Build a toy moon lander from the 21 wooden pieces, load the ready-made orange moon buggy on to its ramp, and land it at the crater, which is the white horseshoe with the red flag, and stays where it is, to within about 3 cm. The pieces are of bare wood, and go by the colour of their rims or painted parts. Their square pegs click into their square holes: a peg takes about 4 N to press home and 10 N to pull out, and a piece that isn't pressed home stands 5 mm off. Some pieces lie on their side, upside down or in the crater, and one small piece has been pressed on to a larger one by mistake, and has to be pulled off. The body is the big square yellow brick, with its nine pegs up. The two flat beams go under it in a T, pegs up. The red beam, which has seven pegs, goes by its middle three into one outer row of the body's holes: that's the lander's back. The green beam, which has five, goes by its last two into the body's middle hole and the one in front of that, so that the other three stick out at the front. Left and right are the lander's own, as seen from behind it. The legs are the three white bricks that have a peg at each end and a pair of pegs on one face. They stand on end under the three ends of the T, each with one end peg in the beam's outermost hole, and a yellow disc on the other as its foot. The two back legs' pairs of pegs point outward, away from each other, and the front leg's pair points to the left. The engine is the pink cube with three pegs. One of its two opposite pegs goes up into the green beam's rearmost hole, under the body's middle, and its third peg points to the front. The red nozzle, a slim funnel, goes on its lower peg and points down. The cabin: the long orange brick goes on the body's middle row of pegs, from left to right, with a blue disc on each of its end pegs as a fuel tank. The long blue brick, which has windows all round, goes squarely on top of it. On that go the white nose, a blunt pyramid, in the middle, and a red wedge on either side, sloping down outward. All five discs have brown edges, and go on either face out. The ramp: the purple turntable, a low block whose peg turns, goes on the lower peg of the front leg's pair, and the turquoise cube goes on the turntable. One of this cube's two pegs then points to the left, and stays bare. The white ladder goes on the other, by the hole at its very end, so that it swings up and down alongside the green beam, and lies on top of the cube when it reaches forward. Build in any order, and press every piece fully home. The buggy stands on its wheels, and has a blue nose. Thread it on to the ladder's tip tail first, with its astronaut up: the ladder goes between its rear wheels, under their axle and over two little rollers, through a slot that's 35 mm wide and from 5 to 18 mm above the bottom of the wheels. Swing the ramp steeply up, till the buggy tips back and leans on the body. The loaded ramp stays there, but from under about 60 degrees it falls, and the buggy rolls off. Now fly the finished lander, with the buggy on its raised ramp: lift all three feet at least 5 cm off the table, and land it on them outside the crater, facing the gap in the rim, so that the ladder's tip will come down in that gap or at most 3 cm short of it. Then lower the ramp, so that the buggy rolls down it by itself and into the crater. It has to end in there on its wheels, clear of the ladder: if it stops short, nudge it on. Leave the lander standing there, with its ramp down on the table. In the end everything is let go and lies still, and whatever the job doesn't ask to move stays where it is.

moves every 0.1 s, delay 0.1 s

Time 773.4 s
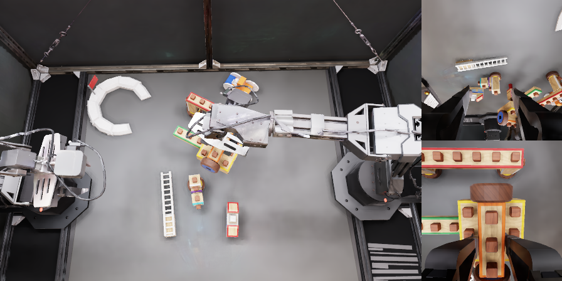C571 R505693309506599514411499546031 L428671286542591503496498600051

R499498499 L503507501501500504500
R499497500 L504507501501500504500
R500498500 L503508501502500504500
R498499501 L503507501501500504500
R498500501502500500490 L503507502501500504500
R498501501503500500490 L503507502501500504500
R497501501504500500490 L503507502502500504500
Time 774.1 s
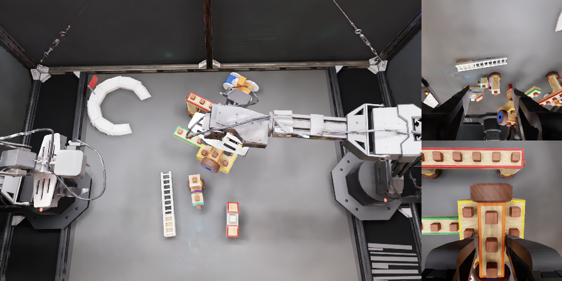C571 R505693309506599515411499546031 L428671285542591503496498600051

R498501500 L503508502502500504500
L503508502502501504500
L503507501501501504500
R499498500 L503507501501500504500
